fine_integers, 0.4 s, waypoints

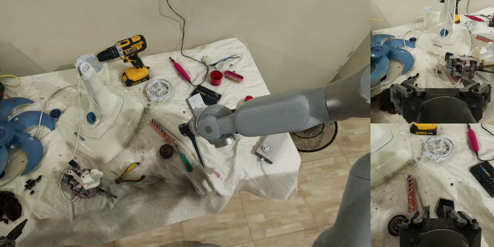R 530 -50 76, 51 17 -84, 32 -95 0, 30. L 299 475 165, 75 -28 -60, -36 -93 -1, 102. Camera 95 33 846, 50 -10 -86, -19 -98 0
53012,-4998,7590,-28926,-4729,-8463,2954,29863,47486,16491,26279,-4937,13240,10180

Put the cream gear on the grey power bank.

64532,6495,5300,-28443,-5609,-8708,2986,29863,47486,16491,26279,-4937,13240,10180
